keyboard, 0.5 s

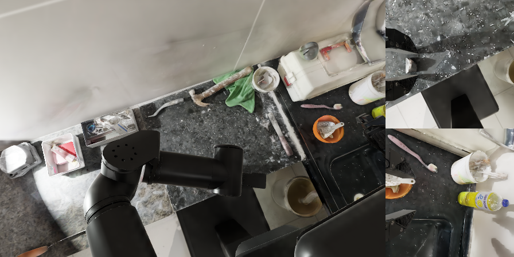R 658 741 177, 46 85 27, 50 0 -87, 60. L 137 879 -2, 9 100 -1, -12 0 -99, 41. Camera 894, 2 97 22, 100 -2 0

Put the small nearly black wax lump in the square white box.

L> x41
